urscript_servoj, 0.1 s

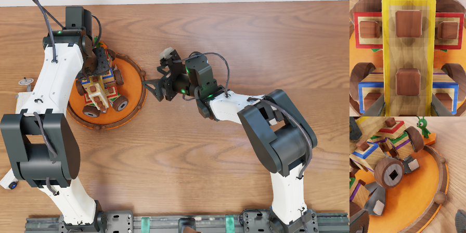R joints 31 124 64 34 -30 8, 421 96 94, 42 83 -37, 77 -54 -34, 75. L joints -2 112 91 -54 -3 -15, 427 266 129, 26 7 -96, 27 -96 0, 31. Camera 23 33 887, 32 0 -95, -1 -100 0
servoj([0.5480, 2.1588, 1.1161, 0.6000, -0.5316, 0.1418]) # right
rq_move(45) # right
servoj([-0.0271, 1.9511, 1.5805, -0.9469, -0.0584, -0.2551]) # left
rq_move(167) # left

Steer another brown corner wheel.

servoj([-0.0283, 1.9492, 1.5545, -0.9167, -0.0572, -0.2572]) # left
rq_move(255) # left
